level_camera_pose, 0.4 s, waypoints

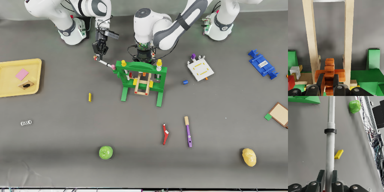R -319 940 568, -16 46 -87, -38 -84 -38, 12. L -33 921 486, -2 97 -23, 99 -2 -15, 15. Camera 1061, -4 95 32, 100 4 0
R420735392484546413462416462012 L492730372498597477599498485015

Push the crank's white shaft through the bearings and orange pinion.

R422744385507541409488410458000 L492730372498597477599498485000
